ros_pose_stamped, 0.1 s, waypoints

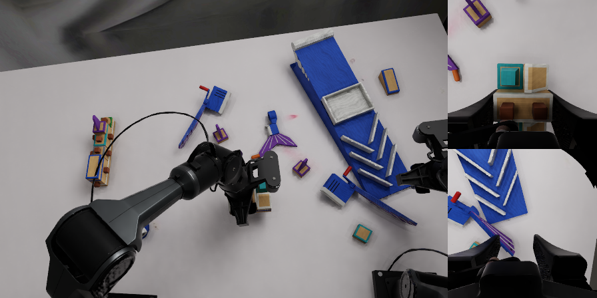R 203 -355 140, 16 -3 -99, -1 -100 3, 48. L 232 1 65, -4 -24 -97, -100 2 3, 63. Camera -4 -1 843, 42 6 -91, -8 -99 -10
right_pose: {position: {x: 0.2031, y: -0.3555, z: 0.1400}, orientation: {x: 0.996, y: -0.002, z: 0.082, w: 0.017}}
right_gripper: {position: 0.0479}
left_pose: {position: {x: 0.2316, y: 0.0009, z: 0.0651}, orientation: {x: 0.695, y: -0.709, z: 0.073, w: 0.097}}
left_gripper: {position: 0.0632}

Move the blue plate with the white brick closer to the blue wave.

right_pose: {position: {x: 0.2027, y: -0.3556, z: 0.1400}, orientation: {x: 0.996, y: 0.001, z: 0.086, w: 0.018}}
right_gripper: {position: 0.0476}
left_pose: {position: {x: 0.2287, y: -0.0284, z: 0.0596}, orientation: {x: 0.676, y: -0.724, z: 0.090, w: 0.099}}
left_gripper: {position: 0.0225}
